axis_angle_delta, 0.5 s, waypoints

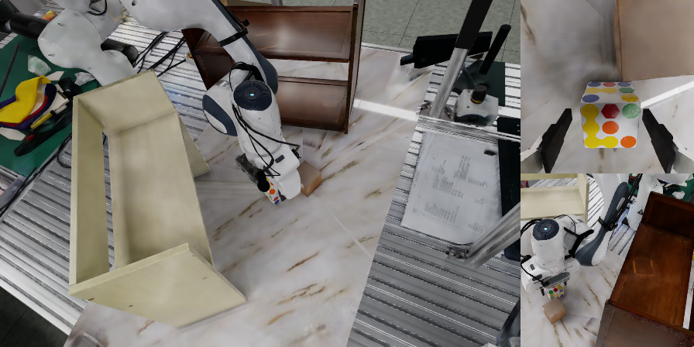R 578 -113 38, -2 -3 -100, 90 -44 0, 84. Camera 857 -445 771, -38 40 -84, 88 45 -18

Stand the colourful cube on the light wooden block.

position: 0.4 0.0 -0.5; rotation: 0.92 -0.39 -0.06 1.8; gripper: 1.4
